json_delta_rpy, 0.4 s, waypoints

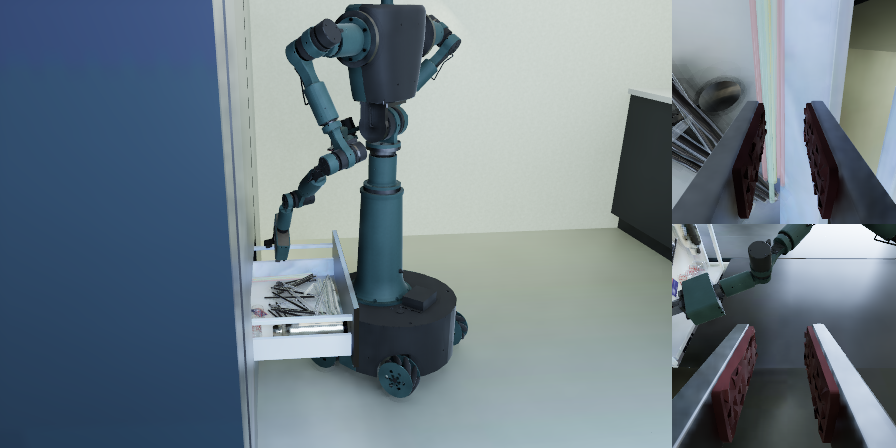R 320 -56 417, -28 96 -1, -1 0 100, 21. L 306 289 106, 39 -24 -89, 60 -66 45, 16. Base. Camera -988 1766 943, 54 -77 -34, -82 -58 0

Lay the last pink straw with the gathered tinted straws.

{"right": {"position": {"x": 0.0, "y": 0.3, "z": -0.1}, "rotation": {"roll": 0.0, "pitch": 0.0, "yaw": 0.1}}, "left": {"position": {"x": -40.0, "y": 19.2, "z": 53.1}, "rotation": {"roll": 6.3, "pitch": -7.0, "yaw": 3.3}, "grip": 0.20}}
